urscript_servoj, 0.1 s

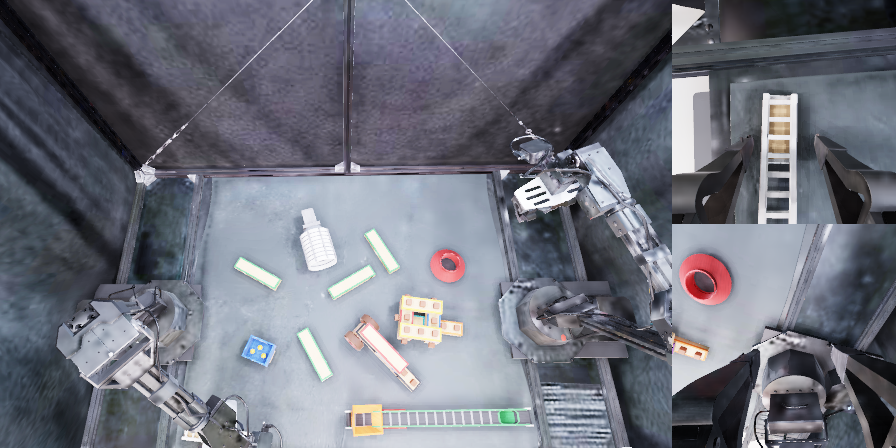R joints -70 -29 27 0 92 0, 192 -396 234, 0 0 -100, 35 -94 0, 54. L joints -46 18 26 -21 71 -30, -247 332 23, 7 51 -86, 99 -10 2, 56. Camera -188 18 1056, 40 2 -92, 0 -100 -2
servoj([-1.2247, -0.5086, 0.4661, 0.0060, 1.6056, 0.0074]) # right
rq_move(21) # right
servoj([-0.8045, 0.3190, 0.4601, -0.3582, 1.2341, -0.5247]) # left
rq_move(16) # left

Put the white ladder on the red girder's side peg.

rq_move(15) # right
servoj([-0.8137, 0.3306, 0.4825, -0.3666, 1.1992, -0.5047]) # left
rq_move(14) # left
